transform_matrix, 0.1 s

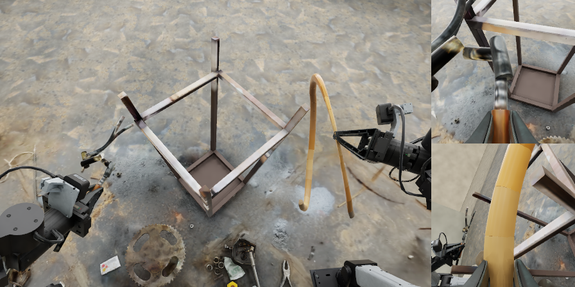R 287 -316 587, 55 81 -19, 34 -42 -84, 20. L 224 249 513, 77 -44 -47, -52 -85 -7, 13. Camera 1 2 1088, 49 -6 -87, -8 -100 2
right matrix: 0.764 0.338 0.549 0.287 -0.397 -0.425 0.814 -0.316 0.509 -0.840 -0.190 0.587; gripper: 0.020
left matrix: 0.367 -0.521 0.770 0.224 -0.295 -0.851 -0.435 0.249 0.882 -0.068 -0.466 0.513; gripper: 0.013

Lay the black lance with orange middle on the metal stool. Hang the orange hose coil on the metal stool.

right matrix: 0.725 0.346 0.595 0.293 -0.454 -0.410 0.791 -0.290 0.517 -0.844 -0.140 0.597; gripper: 0.000
left matrix: 0.346 -0.537 0.770 0.240 -0.265 -0.843 -0.469 0.215 0.900 -0.042 -0.433 0.528; gripper: 0.000
